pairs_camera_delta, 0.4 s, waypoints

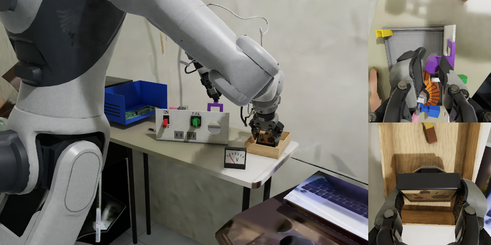R 280 57 1090, 20 71 67, 89 15 -43, 69. L 113 -94 1130, 42 88 22, -18 32 -93, 16. Camera 445, 0 -95 -32

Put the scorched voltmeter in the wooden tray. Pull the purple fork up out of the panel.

R: position x=+0 y=+1 z=+0 rotation rx=+0.8 ry=-0.1 rz=-0.5 grip=+13 | L: position x=+0 y=+0 z=+0 rotation rx=-0.7 ry=-0.1 rz=-0.5 grip=-16
